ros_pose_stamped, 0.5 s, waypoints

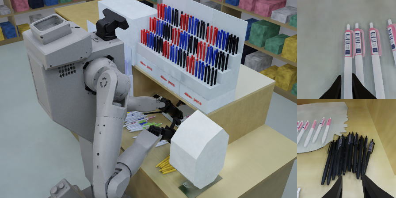R 388 -230 105, 86 -5 -50, -6 -100 0, 27. L 584 -19 19, 67 -8 -73, -12 -99 0, 15. Camera -575 -1241 1306, 49 66 -56, 81 -59 0
right_pose: {position: {x: 0.3883, y: -0.2303, z: 0.1050}, orientation: {x: 0.866, y: -0.027, z: 0.498, w: 0.013}}
right_gripper: {position: 0.0269}
left_pose: {position: {x: 0.5845, y: -0.0189, z: 0.0187}, orientation: {x: 0.930, y: -0.054, z: 0.364, w: 0.022}}
left_gripper: {position: 0.0150}

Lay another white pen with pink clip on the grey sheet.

right_pose: {position: {x: 0.3881, y: -0.2301, z: 0.1048}, orientation: {x: 0.866, y: -0.026, z: 0.499, w: 0.013}}
right_gripper: {position: 0.0274}
left_pose: {position: {x: 0.5859, y: -0.0182, z: 0.0222}, orientation: {x: 0.929, y: -0.054, z: 0.366, w: 0.021}}
left_gripper: {position: 0.0160}
